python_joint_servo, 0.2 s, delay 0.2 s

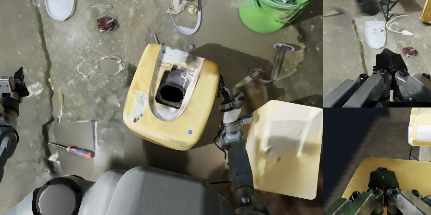R joints -58 75 6 53 97 -14 -62, 537 -110 283, 80 46 38, 33 18 -93, 0. L joints 149 -45 -85 -122 -72 -2 -7, 337 568 433, 88 24 -42, 26 -97 0, 0. Camera 104 17 1443, 20 5 -98, 23 -97 0
right.servo_j([-1.006, 1.314, 0.113, 0.928, 1.692, -0.246, -1.077])
right.gripper.move(0.000)
left.servo_j([2.603, -0.779, -1.483, -2.121, -1.261, -0.042, -0.130])
left.gripper.move(0.000)

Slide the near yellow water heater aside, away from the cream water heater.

right.servo_j([-0.987, 1.304, 0.028, 0.940, 1.729, -0.230, -1.081])
